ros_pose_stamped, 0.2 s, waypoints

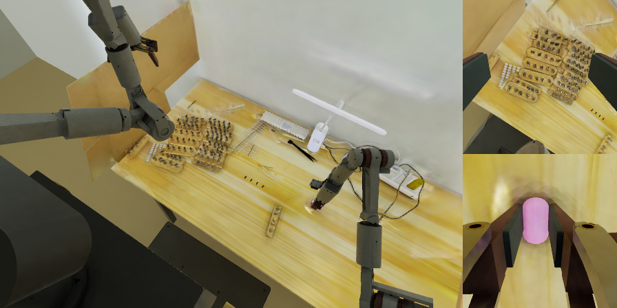R 503 -266 17, 0 0 -100, 100 -9 0, 20. L 471 373 356, 29 3 -96, 61 -77 16, 78. Camera 78 -165 853, 45 27 -85, 51 -86 0
right_pose: {position: {x: 0.5029, y: -0.2657, z: 0.0169}, orientation: {x: -0.737, y: -0.676, z: -0.002, w: 0.000}}
right_gripper: {position: 0.0202}
left_pose: {position: {x: 0.4712, y: 0.3731, z: 0.3564}, orientation: {x: 0.931, y: 0.334, z: 0.141, w: 0.034}}
left_gripper: {position: 0.0781}

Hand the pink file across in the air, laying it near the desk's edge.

right_pose: {position: {x: 0.5034, y: -0.2675, z: 0.0356}, orientation: {x: -0.739, y: -0.674, z: -0.001, w: -0.003}}
right_gripper: {position: 0.0000}
left_pose: {position: {x: 0.4695, y: 0.3742, z: 0.3548}, orientation: {x: 0.931, y: 0.334, z: 0.141, w: 0.034}}
